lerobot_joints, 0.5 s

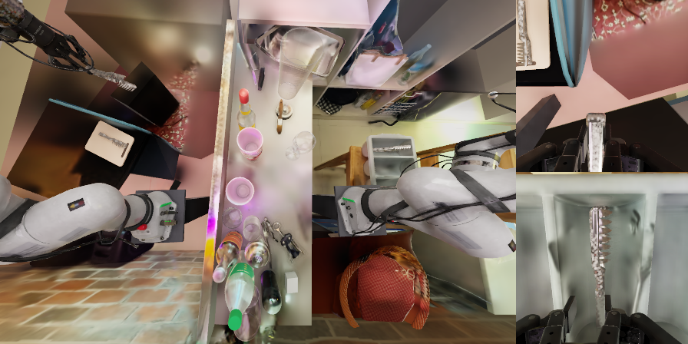R joints -49 30 -19 -149 55 164 -30, 75 -825 120, 1 11 -99, -100 2 -1, 36. L joints 25 27 -1 -98 -8 116 -40, 580 701 345, -9 -18 -98, 93 -38 -1, 20. Camera 58 22 905, 13 -3 -99, -2 -100 3
{"right_j1.pos": -48.8, "right_j2.pos": 29.6, "right_j3.pos": -19.1, "right_j4.pos": -148.5, "right_j5.pos": 55.1, "right_j6.pos": 164.2, "right_j7.pos": -29.6, "right_grip.pos": 40, "left_j1.pos": 24.9, "left_j2.pos": 27.1, "left_j3.pos": -1.2, "left_j4.pos": -98.1, "left_j5.pos": -7.8, "left_j6.pos": 115.6, "left_j7.pos": -40.1, "left_grip.pos": 23}

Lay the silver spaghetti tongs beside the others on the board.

{"right_j1.pos": -50.1, "right_j2.pos": 31.7, "right_j3.pos": -18.1, "right_j4.pos": -147.1, "right_j5.pos": 56.0, "right_j6.pos": 165.1, "right_j7.pos": -32.7, "right_grip.pos": 40, "left_j1.pos": 34.4, "left_j2.pos": 39.7, "left_j3.pos": 1.8, "left_j4.pos": -90.1, "left_j5.pos": -7.3, "left_j6.pos": 119.1, "left_j7.pos": -24.8, "left_grip.pos": 0}
